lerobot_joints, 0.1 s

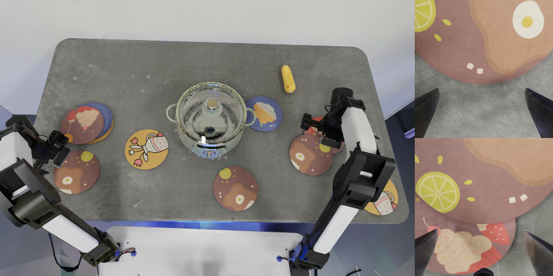R joints -12 122 99 -57 0 -176, 438 -401 38, 12 -4 -99, 29 96 0, 88. L joints 39 110 77 -52 -2 151, 287 542 30, 3 7 -100, -93 37 0, 88. Camera 10 30 944, 39 -2 -92, 3 -100 3
{"right_j1.pos": -12.0, "right_j2.pos": 122.0, "right_j3.pos": 98.8, "right_j4.pos": -57.4, "right_j5.pos": 0.5, "right_j6.pos": -175.9, "right_grip.pos": 100, "left_j1.pos": 38.8, "left_j2.pos": 109.6, "left_j3.pos": 77.4, "left_j4.pos": -51.8, "left_j5.pos": -1.5, "left_j6.pos": 150.7, "left_grip.pos": 100}

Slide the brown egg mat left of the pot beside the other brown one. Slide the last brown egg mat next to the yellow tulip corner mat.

{"right_j1.pos": -12.2, "right_j2.pos": 123.3, "right_j3.pos": 97.9, "right_j4.pos": -54.9, "right_j5.pos": 0.5, "right_j6.pos": -176.1, "right_grip.pos": 100, "left_j1.pos": 39.3, "left_j2.pos": 111.8, "left_j3.pos": 76.8, "left_j4.pos": -49.1, "left_j5.pos": -1.6, "left_j6.pos": 151.4, "left_grip.pos": 100}
